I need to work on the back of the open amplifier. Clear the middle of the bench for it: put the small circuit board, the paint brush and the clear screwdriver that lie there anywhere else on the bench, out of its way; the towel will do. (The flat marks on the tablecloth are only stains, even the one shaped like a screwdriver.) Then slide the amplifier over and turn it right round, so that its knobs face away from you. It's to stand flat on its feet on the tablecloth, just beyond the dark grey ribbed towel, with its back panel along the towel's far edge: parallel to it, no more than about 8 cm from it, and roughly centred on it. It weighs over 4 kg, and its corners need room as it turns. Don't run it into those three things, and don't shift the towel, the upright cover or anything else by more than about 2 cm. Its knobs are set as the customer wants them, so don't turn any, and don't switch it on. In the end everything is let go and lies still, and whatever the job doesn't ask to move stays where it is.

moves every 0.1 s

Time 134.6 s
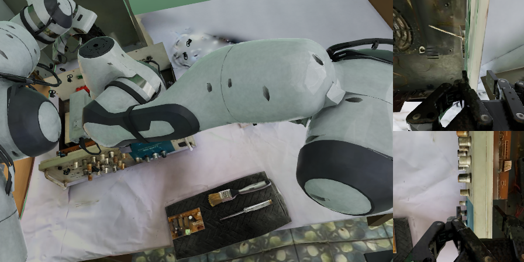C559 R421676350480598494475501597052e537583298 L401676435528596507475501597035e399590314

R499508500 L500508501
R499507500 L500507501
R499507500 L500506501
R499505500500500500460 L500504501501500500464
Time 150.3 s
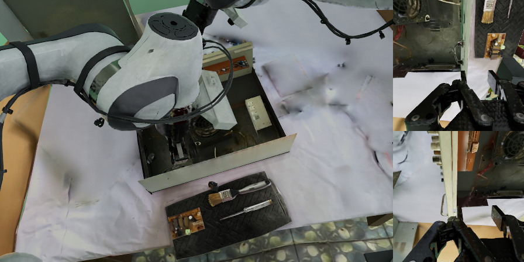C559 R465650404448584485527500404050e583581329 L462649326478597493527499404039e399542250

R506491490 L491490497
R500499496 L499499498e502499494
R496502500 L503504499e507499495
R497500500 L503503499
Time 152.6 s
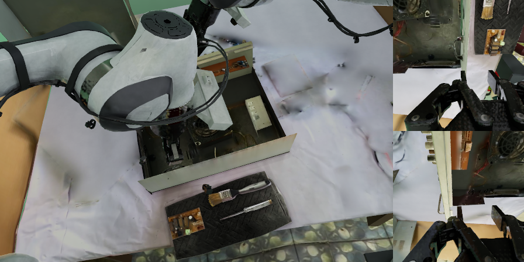C559 R466649402447584485527500404050e585578328 L461648325478597494527500404039e397542248

done
